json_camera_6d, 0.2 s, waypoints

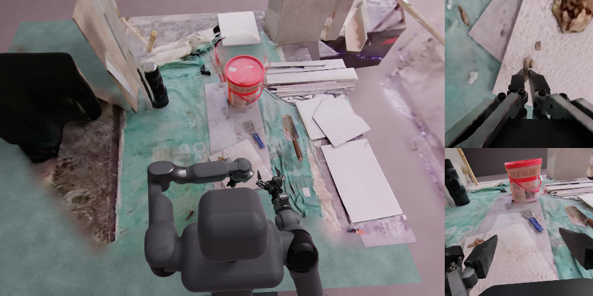R 223 107 1347, -19 -70 69, 98 -19 8, 88. L 60 201 1462, -10 37 92, 67 -66 33, 9. Camera 1442, -2 -47 -88
{"right": {"position": [0.223, 0.107, 1.347], "rotation": [-0.072, -0.689, -0.721, 0.979, -0.187, 0.080], "gripper": 0.088}, "left": {"position": [0.060, 0.201, 1.462], "rotation": [-0.736, -0.651, 0.186, 0.670, -0.662, 0.335], "gripper": 0.009}}

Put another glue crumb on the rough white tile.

{"right": {"position": [0.223, 0.107, 1.347], "rotation": [-0.072, -0.689, -0.721, 0.979, -0.187, 0.080], "gripper": 0.088}, "left": {"position": [0.077, 0.204, 1.469], "rotation": [-0.737, -0.650, 0.186, 0.669, -0.664, 0.333], "gripper": 0.000}}
